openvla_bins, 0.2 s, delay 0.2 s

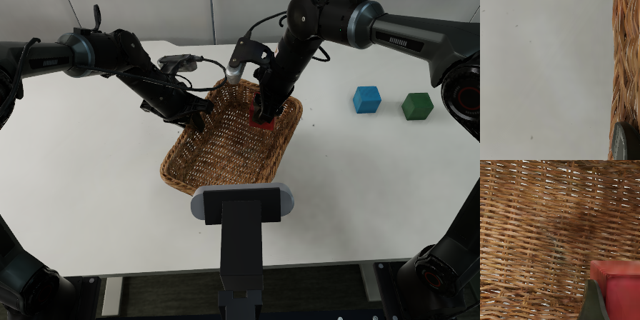R 42 -103 687, -29 47 83, 26 -80 54, 49. L -91 -72 719, 45 42 79, 84 11 -53, 14. Camera 708, 0 -54 -84

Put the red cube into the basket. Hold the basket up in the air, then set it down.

128 136 139 128 128 128 13 128 128 128 128 128 128 0
